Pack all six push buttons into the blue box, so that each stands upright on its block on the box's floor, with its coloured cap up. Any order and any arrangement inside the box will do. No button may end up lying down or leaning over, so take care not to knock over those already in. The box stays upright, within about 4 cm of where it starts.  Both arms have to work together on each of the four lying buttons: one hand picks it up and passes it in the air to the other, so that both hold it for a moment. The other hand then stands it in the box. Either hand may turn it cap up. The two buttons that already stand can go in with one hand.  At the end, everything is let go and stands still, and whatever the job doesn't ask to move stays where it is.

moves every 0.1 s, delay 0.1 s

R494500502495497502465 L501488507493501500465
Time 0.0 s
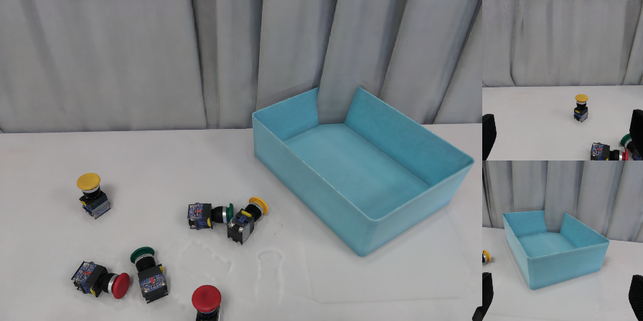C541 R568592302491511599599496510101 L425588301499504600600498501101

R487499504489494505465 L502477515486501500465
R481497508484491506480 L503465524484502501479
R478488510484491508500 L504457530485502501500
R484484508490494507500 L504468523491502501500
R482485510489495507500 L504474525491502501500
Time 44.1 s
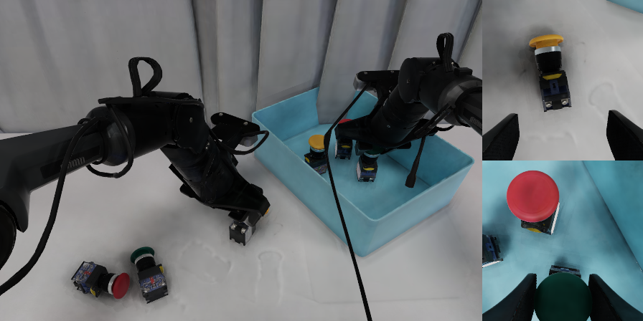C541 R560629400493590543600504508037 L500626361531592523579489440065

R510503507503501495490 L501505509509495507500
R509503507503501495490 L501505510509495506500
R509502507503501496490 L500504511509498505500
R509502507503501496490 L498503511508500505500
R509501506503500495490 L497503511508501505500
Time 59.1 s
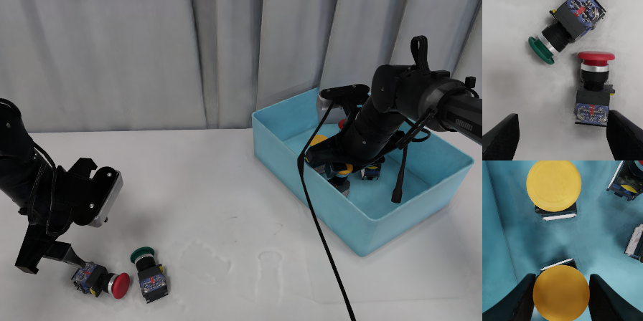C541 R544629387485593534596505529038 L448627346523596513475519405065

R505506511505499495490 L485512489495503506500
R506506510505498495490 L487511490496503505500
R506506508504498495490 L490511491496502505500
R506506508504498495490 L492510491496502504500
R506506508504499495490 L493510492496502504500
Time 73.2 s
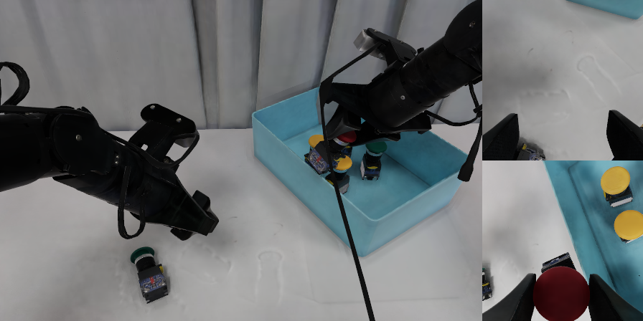C541 R539599373454582535589542517037 L486609344542582537577489437065

R548509526509502480490 L491526490486484502500
R548509526509501480490 L491526490487483502500
R549509525509501480490 L490526490488483503500
R549512525508501480490 L490526491488483503500
R548514524507501480490 L489525491489483504500
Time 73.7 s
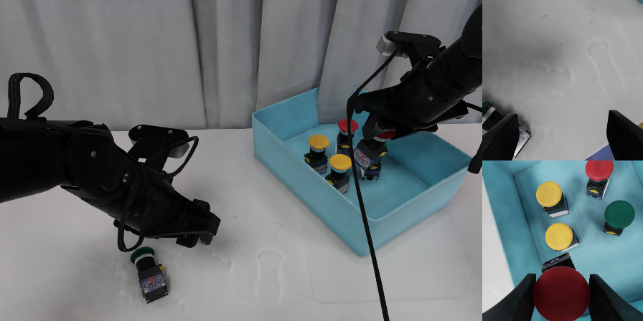C541 R556603380475588541596518521037 L483615341532589533591480463065

R545521523504501481490 L488525491490483504500
R542525522503500483490 L487524491490483505500
R533530519501500486490 L487524492491483505500
R526532516500500489490 L486524492491482505500
R518529514500500492490 L486522492492483505500
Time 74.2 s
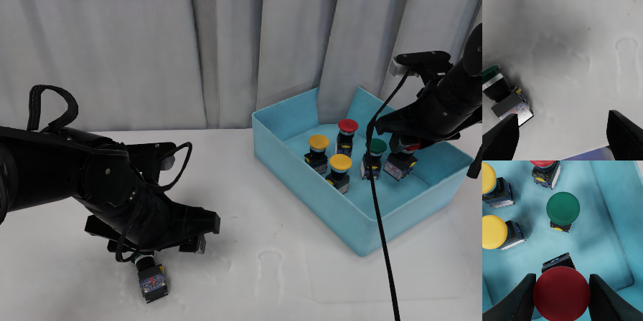C541 R567614383488592538598504521037 L479620340523593530597480489065

R514525513500500493490 L485522492493483506500
R512519512501500494490 L485521492494484506500
R512516511501500494490 L486520492494486506500
R511512511502500494490 L486519493495488506500
R511510511502500494490 L487517493495490506500
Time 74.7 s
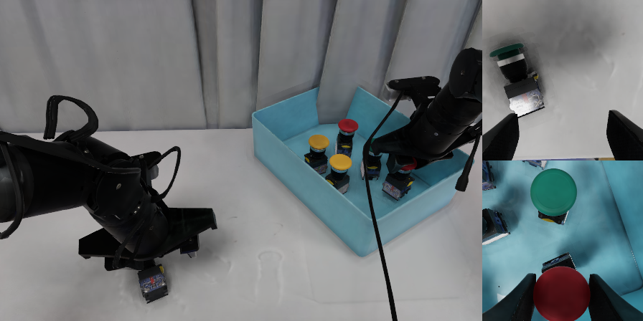C541 R569624384489594532598504521037 L476624339514595528597481515065

R511508510502500495490 L487516494496491506500
R510507510502500495490 L487516494496491506500
R510507509502500495490 L487515494497491506500
R510507507502500495490 L487515494497492507500
R510507507502500495490 L487515494497492507500
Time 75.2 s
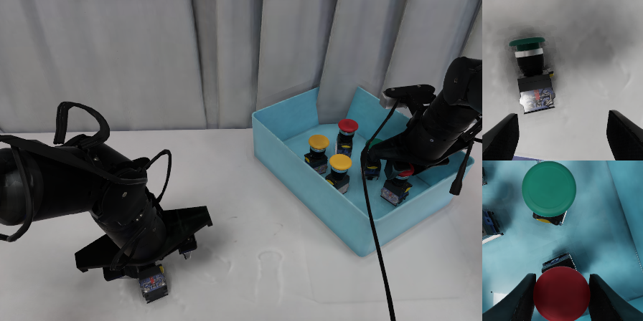C541 R569629384489595530598504521037 L474626338507596528593483533065

R510507507502500495490 L486516493497492507500
R510505507502500495490 L487514494497495506500
R510503508503500495490 L489512494497498506500
R510503507503500495490 L490512493497501506500
R510503507502500495490 L490511494497502506500
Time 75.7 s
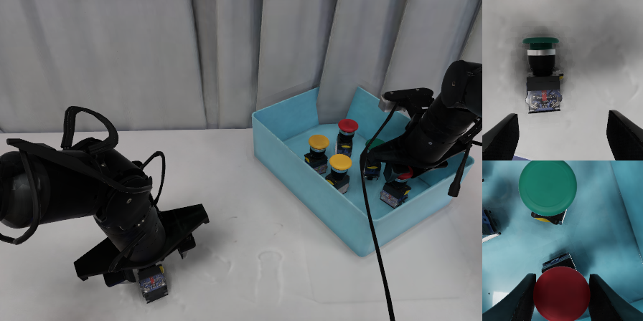C541 R569630384489595529598504521037 L472627338503596528589484542065

R510503507502500495490 L491511494498503506500
R510503506502500495490 L491511494498503506500
R509503504502500495490 L492510494498502505500
R507502503501500497490 L495506496498501503500
R504502501 L497503498
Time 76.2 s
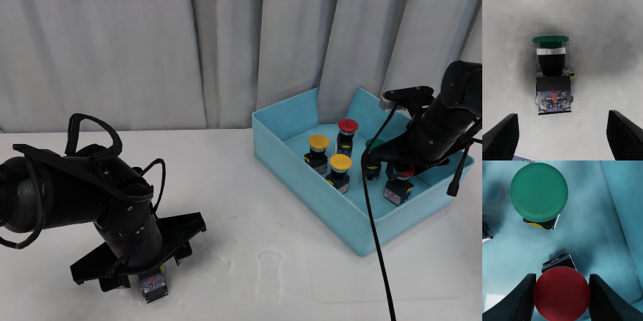C541 R570630386492595531597501522037 L470630337500596527591489541065

R503503500 L499501499
R503502500
R502502500
R502502500
R502502500
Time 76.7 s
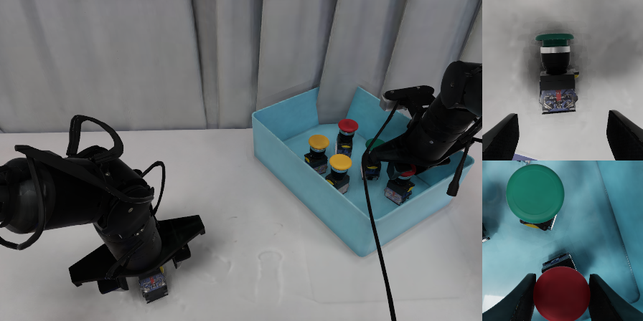C541 R571630386493595531598500522037 L470630337499597526591490541065

R501502500
R501502499
R501502499500500500522 L499507502499500501500
R501502499500500500522 L499513503498500502500
R500502499500500500517 L499517505497499502500
R498497500 L499516508497499502500
R496479501504500500500 L499512509
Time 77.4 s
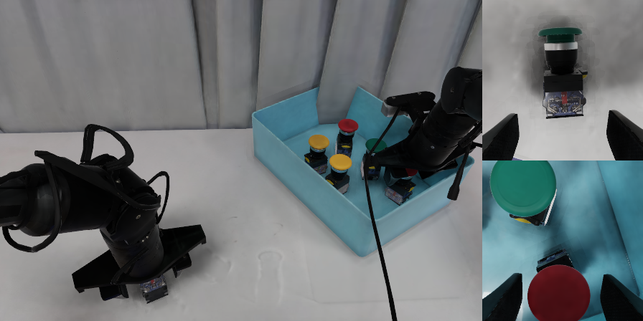C541 R572632386494595530598500522057 L470635336496597522591494541065

R496465501507500500500 L499510508499499501500
R494456500508499500500 L498508507499498501500
R493455501509499500500 L498506507
R493467500506499500500 L498502506
R490474498505498500500 L498501506500498500500
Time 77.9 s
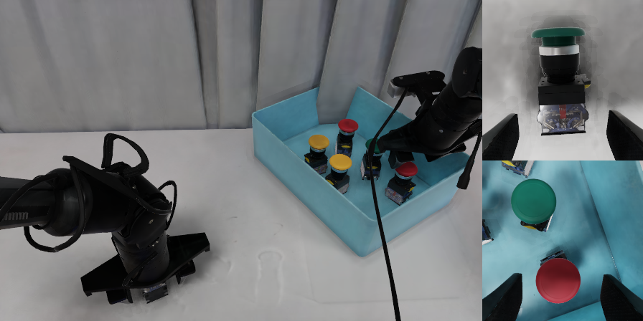C541 R572621386494593537598498522057 L470641337494598519591498541065

R489478497504498500500 L499501507
R489480497503498500500 L498501506
R490481498503498501500 L498501506500498500500
R490483497503498501500 L498501506
R490484496503498501500 L498501506
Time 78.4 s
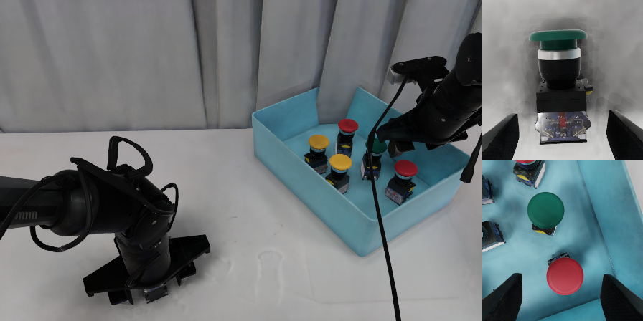C541 R570615385493591540597497523057 L470642338493598518591499541065

R491487497 L498499505
R490488498 L498499505500499499500
R490487498 L498499505
R489486498503498500500 L499500506500498500500
R490487498502498500500 L499500505
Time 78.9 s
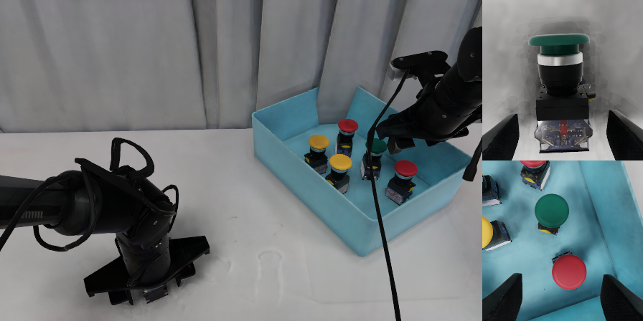C541 R569612384493591541597496524057 L469644339493598517591500541065

R492490499 L500498504
R494492499 L499497503
R495493499 L499496503
R495493500 L499496503
R496494500 L499496503
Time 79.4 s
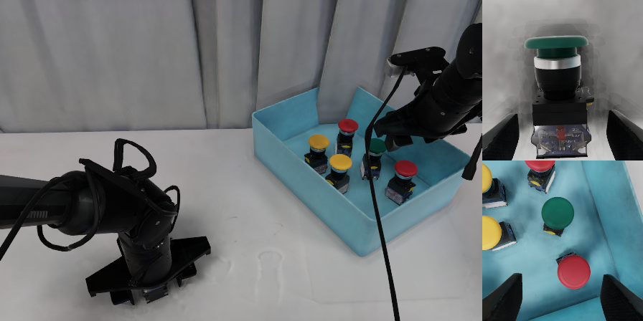C541 R567611384493590542597496525057 L469645339492598517591500541065

R497497500 L499497503
R499497500 L499497502
R499498501 L499498501
hold
hold
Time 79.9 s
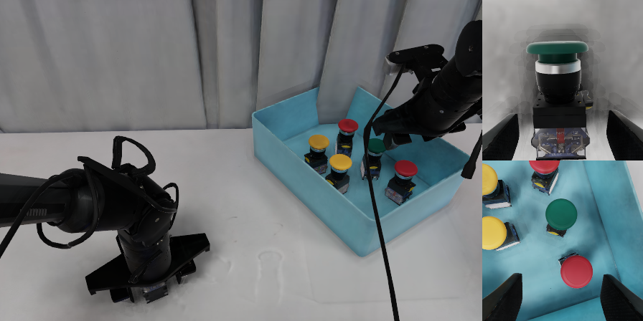C541 R566610384492590543597496526057 L469644340492598517590500543065

hold
R494498496499501504521 L500499500500500499460
R487498491498501508521 L500499500500500499460
R481496486497501512510 L500499500500500500460
R477497482496501514500 L501500500500501500464
R476497482495500514500 L504485498503504497465
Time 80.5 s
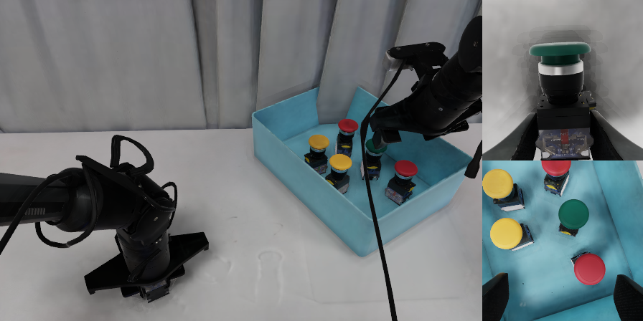C541 R563608381486590542597504524078 L469644340492598517590500543036

R477497482495500513500 L507470497505506495465
R482499486496500510500 L507470497505506495490
R480498485496500511500 L514478498503512495490
R477497483496500513500 L520487497502518494490
R474495481495499515500 L525492497501523494490
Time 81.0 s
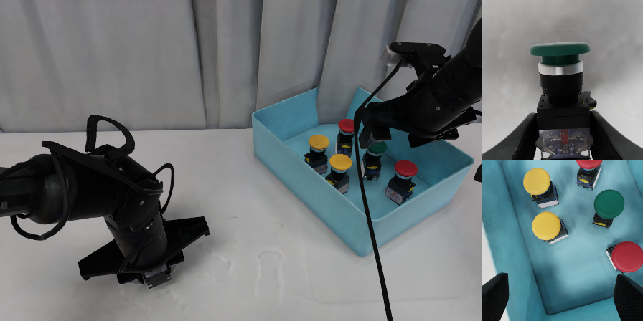C541 R555604375472588539595521521078 L472634340501598522594492533036

R473494481495499516500 L529493500502525493490
R472493481495499516500 L531493503504526492490
R473492481495499516500 L534491507506526491490
R473491481495499516500 L534488509508525491490
R473491480494499517500 L534487511510524490490
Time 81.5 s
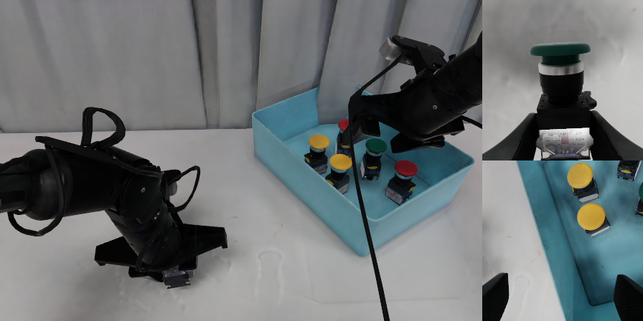C541 R547600370458583537591537520078 L480632338515597519599484503036

R472490480494499517500 L534487511511523490490
R472489480494499518500 L534486512512523490490
R473489481495499517500 L533484514513522491490
R474490482495498517500 L533483515514522491490
R475492484495498515500 L532482515515521491490
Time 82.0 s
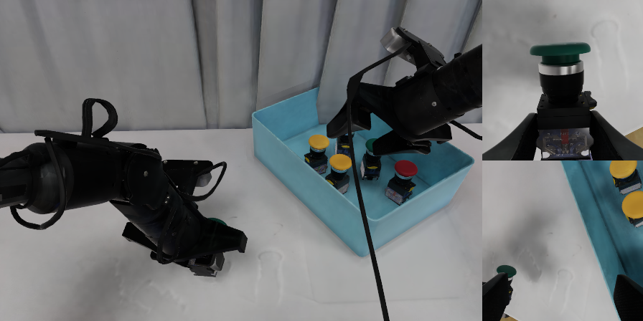C541 R539593364444575535583554517078 L490628340532593520592476468036

R476493485494497514500 L532481516516520491490
R477496487494497513500 L531479517518519491490
R477497487494497513500 L530478518519518492490
R478500489494497512500 L529477518520518492490
R479502490494496510500 L528476519520517492490
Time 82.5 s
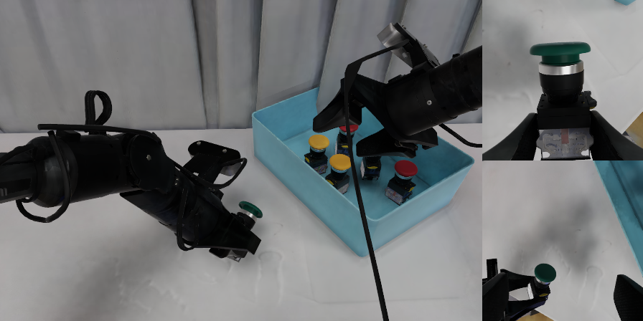C541 R533590360435569533576563516078 L500622343546586523574477437036

R481504491494496509500 L527474519521516492490
R482506492494496508500 L526473520522515493490
R484509494494496507500 L524471521523513494490
R485511494494496506500 L523471521523512494490
R486512495494496505500 L521471521522511494490
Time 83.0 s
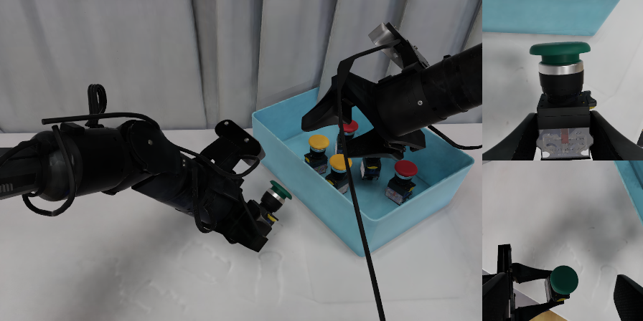C541 R529589359432567531573567516078 L508615347558576529553491416036

R487512495494496505500 L519471520521510495490
R488511496494496505500 L515476516516506495490
R489510496494496505500 L513478515514504496490
R489509496494497506500 L511479514513502496490
R489509496495497505500 L510480514512502496490
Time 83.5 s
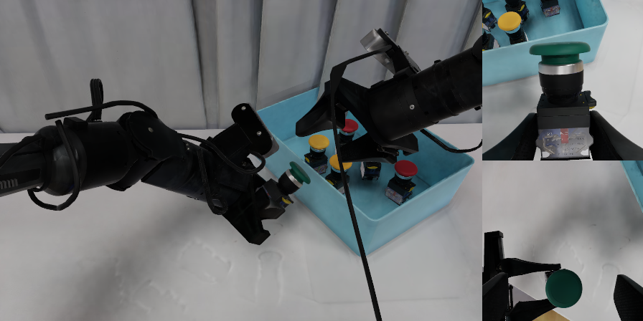C541 R527591359432567529573567516078 L513609352566567534537510408036

R489509497495497505500 L510480513511501496490
R488509496495497505500 L510480512510501496490
R489509496495497505500 L509480512510500496490
R489508496495497506500 L509481511509500495490
R489509497495496505500 L508483509506499495490
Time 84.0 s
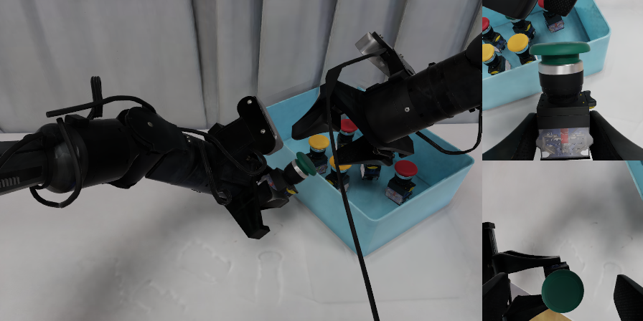C541 R526592359432567528573567517078 L514607354568564537532520407036

R488510497494496505500 L507485508504498496490
R489508497495497505500 L506487507502497496490
R490507496495497505500 L505487506502496496490
R491506496495498505500 L505488506502496496490
R491506496495498505500 L505488506502497496490
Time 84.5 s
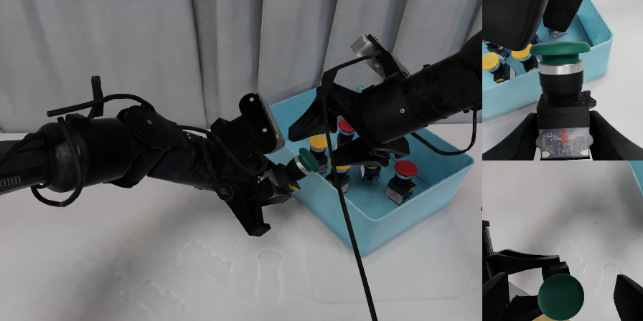C541 R525593359431568527572567517078 L515606355569562538531523408036

R492506496495498505500 L504489504501497496490
R492506495495498505500 L503492503501498497490
R493504496496498505500 L502495502
R495502497497498503500 L501496500
R498502498 L500498500
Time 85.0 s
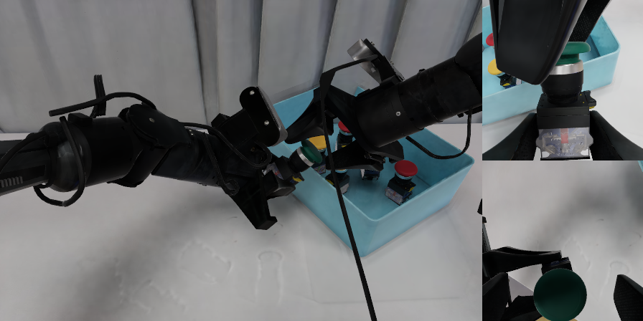C541 R523594359429566524570570515078 L516604356569559541535522409036

hold
hold
hold
R500499500501500501460
R500499500500500500460
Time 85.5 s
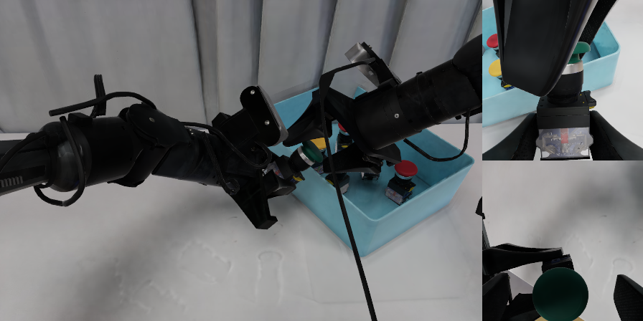C541 R523594358428566522569571515070 L516603356570559541534523409036

R501500500500500500460
R501500500500501500460
R501500500500501500463
R501501500500501500463
R501501500500501500463
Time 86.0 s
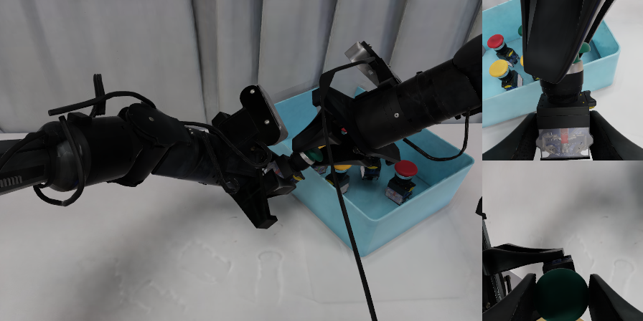C541 R523594358428565522569571516038 L516603356570559541534523409036

hold
hold
hold
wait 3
L500499500500500500531
L500499500500500500531
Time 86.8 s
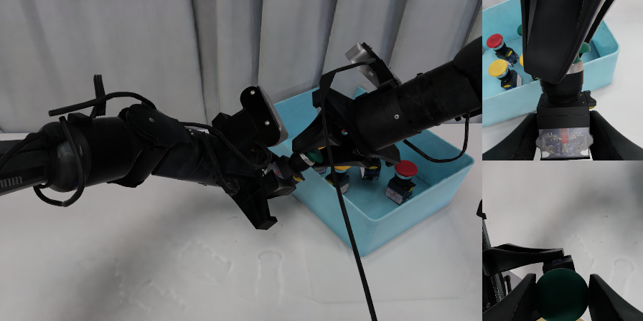C541 R523594358427565522569571516038 L516603356570559541534523409038

L500500500500500500525
R500498501 L500501500499500500506
R500497501 L500502500
R500497501
R500498501
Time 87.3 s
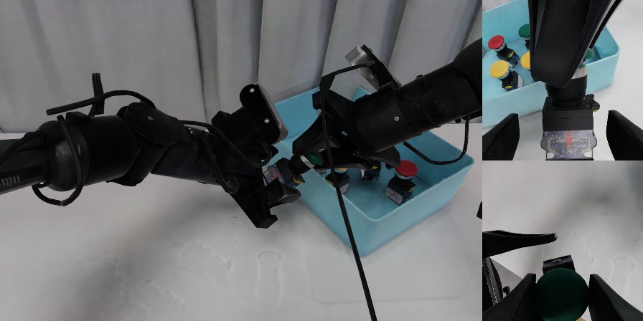C541 R523595358428565522569571515038 L516603356570559541534523409064

R500498501
R500498501
R507484502505501499490 L496499498
R513471503509503498490 L492496495500500500500
R514469504510503498490 L492495494
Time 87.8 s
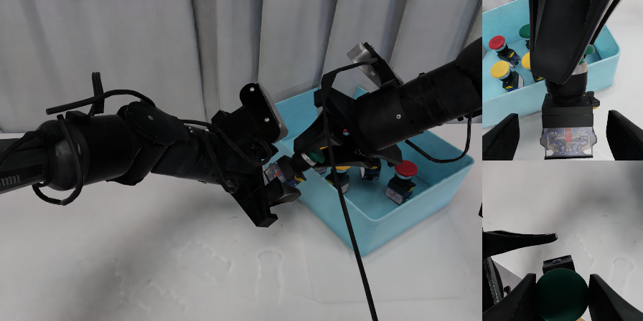C541 R524593358428565524569571516038 L516602356570559541535523409064

R520483508509503492490 L489494493500499500500
R526499512508504485490 L487493491
R530515516506505480490 L486493491500499500500
R532523518506505477490 L487493491
R532527520506505477490 L489495492
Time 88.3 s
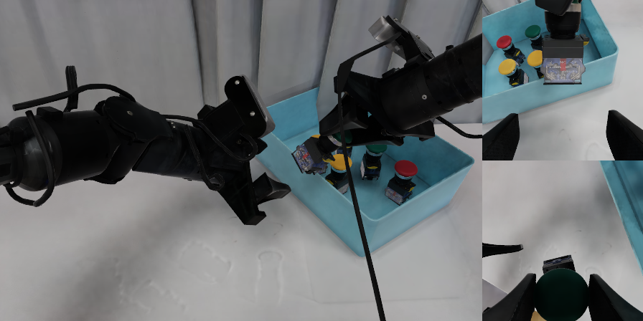C541 R533589361440572534580557521038 L512598354569558543536524410064

R530530521505504476490 L490497492500499501500
R529531523505502476490 L491499493
R529531525506502475490 L491500493
R530531527507501475490 L492501495
R529530528507500475490 L492502495499499500500
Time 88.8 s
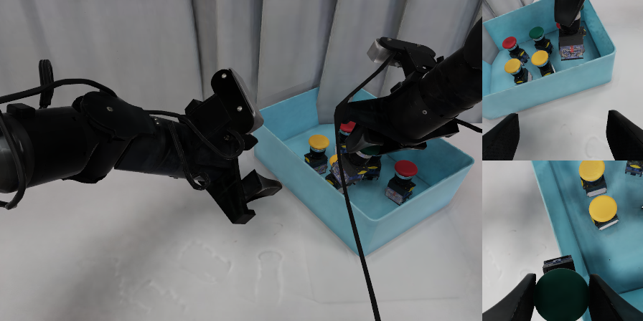C541 R545600367465586538594528521038 L509594352569557545537525411064

R526531527506499477490 L493503495
R523532526506498479490 L493503495
R517533522504497483490 L494502496
R512532518502497487490 L494502496
R507528514501498491490 L494502496499499500500
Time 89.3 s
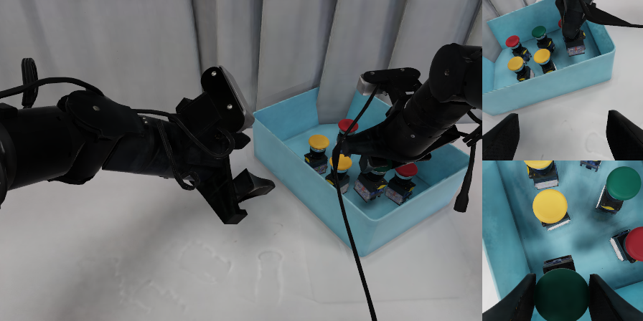C541 R553614372486592538597505523038 L507593351569557545538525411064

R504523512500498493490 L494503495
R503518512501498495490 L494503496
R503515511502498495490 L494503496
R503512509502498495490 L496504497
R503510509502497495490 L497506498
